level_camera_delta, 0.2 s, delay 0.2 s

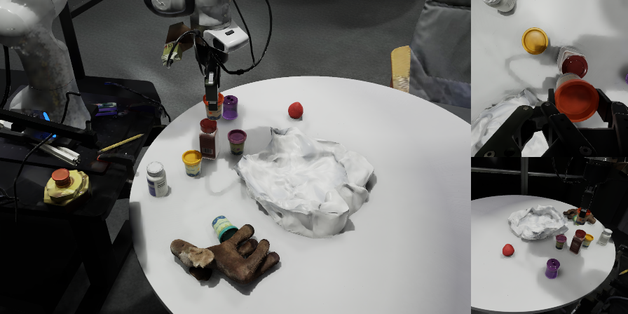R -53 719 979, 0 100 -2, 2 2 100, 51. Camera 906, 0 68 73, 100 0 0

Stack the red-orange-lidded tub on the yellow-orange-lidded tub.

R460499458502482500460
